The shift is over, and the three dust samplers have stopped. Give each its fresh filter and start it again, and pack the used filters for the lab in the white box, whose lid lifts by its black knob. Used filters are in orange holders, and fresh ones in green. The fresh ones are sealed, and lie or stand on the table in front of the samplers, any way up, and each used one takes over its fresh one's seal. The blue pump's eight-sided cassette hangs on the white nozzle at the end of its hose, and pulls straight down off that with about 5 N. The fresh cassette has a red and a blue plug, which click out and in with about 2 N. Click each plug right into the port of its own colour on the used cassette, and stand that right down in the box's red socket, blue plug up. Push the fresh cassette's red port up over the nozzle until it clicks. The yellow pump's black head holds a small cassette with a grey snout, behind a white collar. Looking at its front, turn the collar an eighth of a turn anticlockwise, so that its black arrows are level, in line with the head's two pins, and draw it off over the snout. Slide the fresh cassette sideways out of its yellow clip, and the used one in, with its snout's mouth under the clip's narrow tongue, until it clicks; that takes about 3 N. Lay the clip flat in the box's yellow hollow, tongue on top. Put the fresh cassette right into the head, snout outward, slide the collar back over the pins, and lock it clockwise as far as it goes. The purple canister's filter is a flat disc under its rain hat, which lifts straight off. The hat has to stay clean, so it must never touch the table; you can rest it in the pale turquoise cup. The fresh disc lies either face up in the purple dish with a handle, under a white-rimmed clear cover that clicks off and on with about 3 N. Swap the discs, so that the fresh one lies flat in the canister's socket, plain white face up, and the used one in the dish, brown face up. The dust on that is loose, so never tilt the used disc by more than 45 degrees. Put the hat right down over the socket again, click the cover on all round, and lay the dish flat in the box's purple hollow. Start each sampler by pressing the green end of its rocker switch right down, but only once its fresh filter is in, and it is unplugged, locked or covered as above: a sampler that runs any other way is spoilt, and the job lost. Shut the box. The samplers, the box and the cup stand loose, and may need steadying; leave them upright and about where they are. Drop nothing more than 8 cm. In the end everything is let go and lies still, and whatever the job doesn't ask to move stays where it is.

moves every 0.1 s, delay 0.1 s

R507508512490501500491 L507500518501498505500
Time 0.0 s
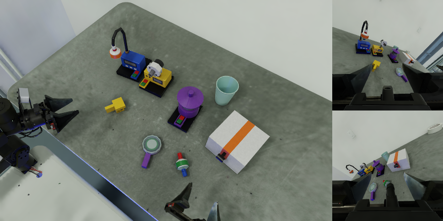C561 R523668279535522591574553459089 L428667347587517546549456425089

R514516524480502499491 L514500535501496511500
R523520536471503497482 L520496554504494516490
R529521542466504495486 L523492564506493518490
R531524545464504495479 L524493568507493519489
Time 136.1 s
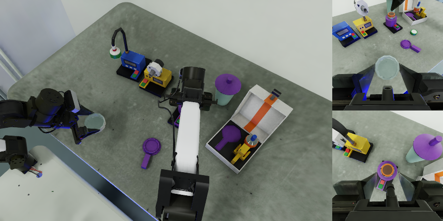C561 R521685362509585551599499483059 L441684340564572527538502407066

R500503501
R500502500
hold
hold
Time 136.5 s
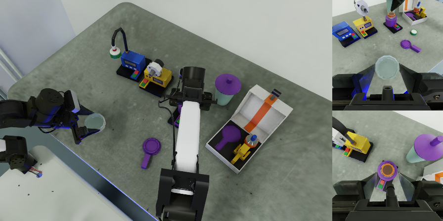C561 R520685362509586551599499484059 L441684340564572527538502407066

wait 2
R501509505
R502518511501500501500
R502520513
R502516512
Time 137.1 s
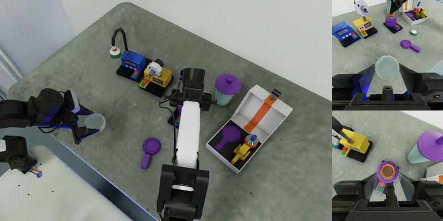C561 R521690364508586550599500484059 L441684340564572527538502407066

R501507508
R500500505
R500497503502500500476
R500498502501500500476
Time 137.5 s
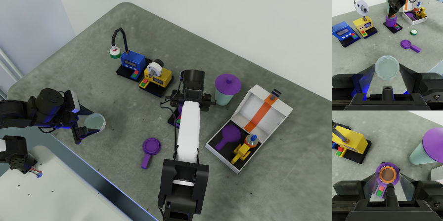C561 R521693366508586551599500484054 L441684340564572527538502407066

R500500501501500500486
R500500501500500500490
R500500501500500500490
R500500500500500500491
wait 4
R500493500
R500487500
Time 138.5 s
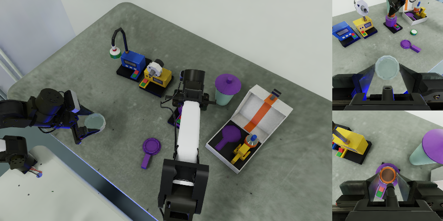C561 R521693366508585551599500484045 L441684340564572527538502407066

R495481494500498500490
R490480488500495500490
R477489473500488499490
R464499462500482499490
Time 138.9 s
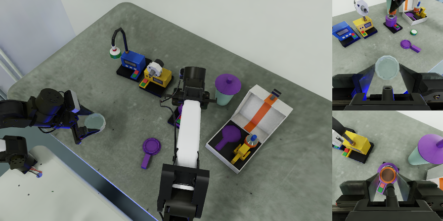C561 R519688363506585552599500488045 L441684340564572527538502407066

R457509458501479499490
R457513459502478500490
R459516460503478499490
R459518461503478499490
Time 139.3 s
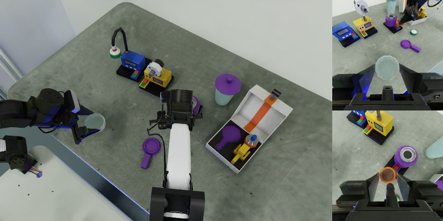C561 R504693345493586550599500514045 L441684340564572527538502407066

R463516466503480500490
R468514470503483500490
R475510477503487500490
R480507482502489500490
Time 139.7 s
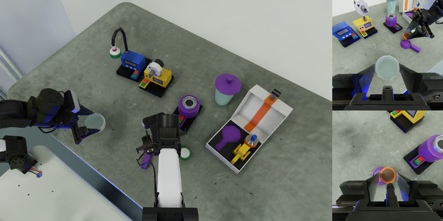C561 R489702329480586547592500539045 L441684340564572527538502407066

R488501492502493500490
R495498498501497500490
R498496500
R498497500
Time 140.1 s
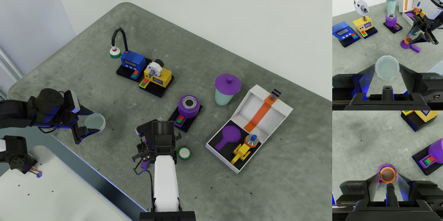C561 R487703327478586547590499544045 L441684340564572527538502407066

R498497500
R499496500
R499497500
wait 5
R498502503
R496505505
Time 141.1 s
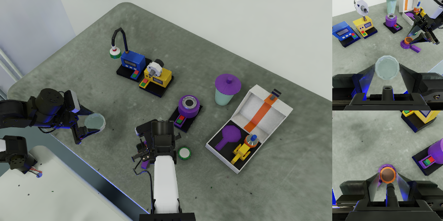C561 R486702327477585547590499544045 L441684340564572527538502407066

R497505504
R499504502
R501502502
R501502502
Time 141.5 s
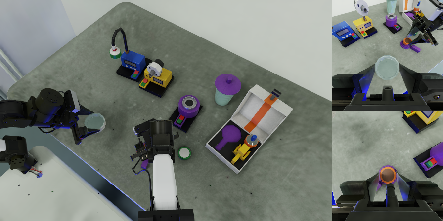C561 R485703328477585547589499545045 L441684340564572527538502407066

R501502501
R501502501
R501501501
hold
hold
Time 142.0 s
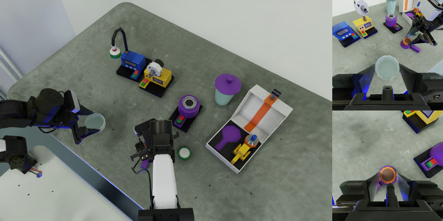C561 R485703328477585547590499545045 L441684340564572527538502407066

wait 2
R501504500
R500507500
R500509499
R500509499499501499490
R500506499
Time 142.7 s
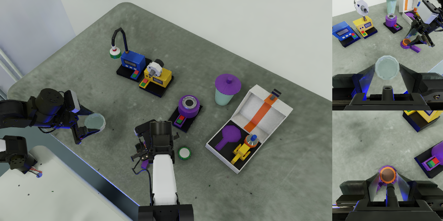C561 R485706329478585547590499544045 L441684340564572527538502407066

R500503499
hold
R500501499
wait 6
R500501499500500500516
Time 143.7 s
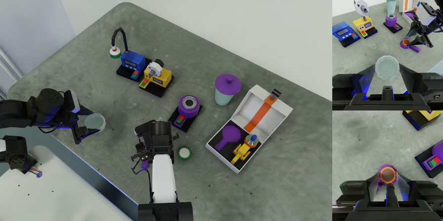C561 R486706329479585547590498543045 L441684340564572527538502407066

R500501499500500500516
R500500500500500500511
hold
hold
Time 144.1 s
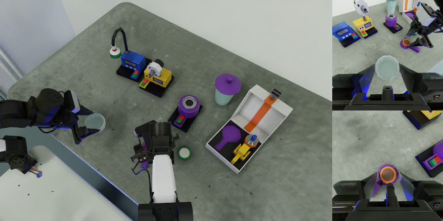C561 R486707328479586547590499544059 L441684340564572527538502407066

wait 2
R503486494
R505472488
R520475485500509501500
R533486484500518501500
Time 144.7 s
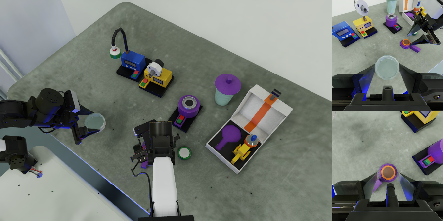C561 R487700326479585548591498542059 L441684340564572527538502407066

R551500482499531501500
R560506483499539501500
R556507487500537501500
R547505490501531501500
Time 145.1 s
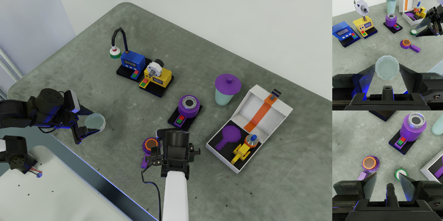C561 R506700320499586551600499504059 L441684340564572527538502407066

R525501495501517501500
R510499498501507500500
R502498500
hold
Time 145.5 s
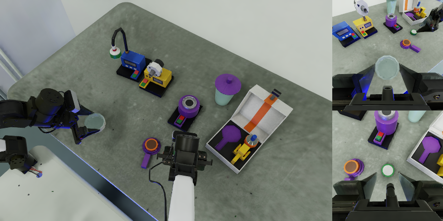C561 R515701317509586551599500483059 L441684340564572527538502407066

hold
R501507504
R502516508
R502520510
R502517511
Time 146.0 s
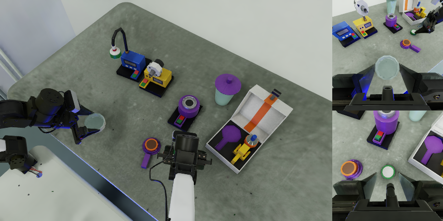C561 R515705319509585551599500483059 L441684340564572527538502407066

R502509507
R501502504
R501499502501500500475
R501500501500500500475
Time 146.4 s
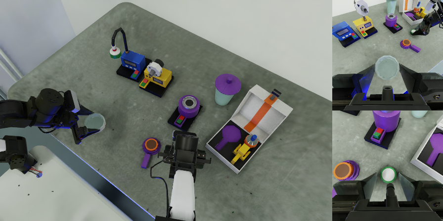C561 R515708321509585551599500483054 L441684340564572527538502407066

R501500501500500500486
R501500501500500500491
R501500501500500500491
R501500500500500500490
R500494500 L514505496500497500490
R500487500 L528510493499493500490
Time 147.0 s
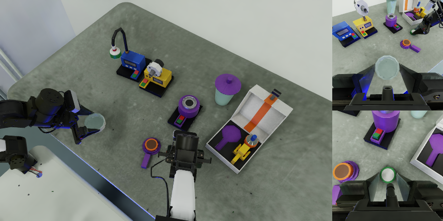C561 R515708321509585551599500483045 L442685340564572528538502407066

R501477506 L543513491499489499490
R501472511 L552511491500486497490
R502468526500501500490 L557511490500485496490
R504466538 L557512491499484495490
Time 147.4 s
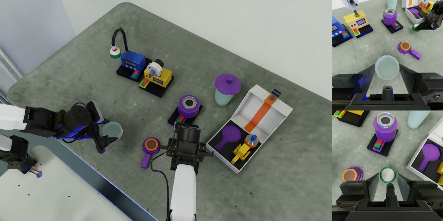C561 R516699326509585552599500483045 L457692335558574534547503412066

R505470549 L556512491499484496490
R506476551498502500490 L554513490499485497490
R505488554498502500490 L544512492500487498490
R506497555498502500490 L535511493500489498490
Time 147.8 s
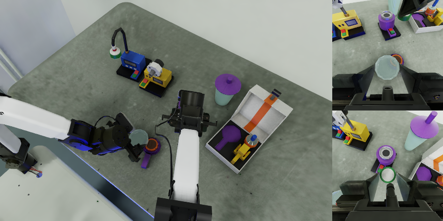C561 R519687348510584554598500482045 L479698331553573542561501421066

R505507547497502500490 L518506498500493499490
R504510537497502500490 L504503500500496500490
R502508518 L498501502
R500505504 L499501502
